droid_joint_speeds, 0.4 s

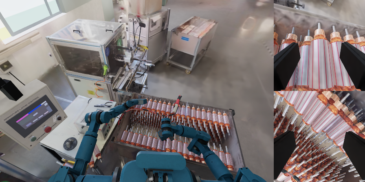R joints 158 -99 21 93 60 -126 60, 410 -149 154, 12 -22 -97, -47 84 -25, 61. L joints -6 96 70 -44 -25 -7 -151, 806 63 128, 68 -37 -63, -22 -93 30, 53. Camera -116 59 1202, 70 5 -71, 5 -100 -2

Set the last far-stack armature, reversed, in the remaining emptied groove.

[0.02, -0.01, 0.06, 0.00, 0.03, -0.01, -0.12, 0.14, 0.00, 0.00, 0.00, 0.00, 0.00, 0.00, 0.00, 0.27]
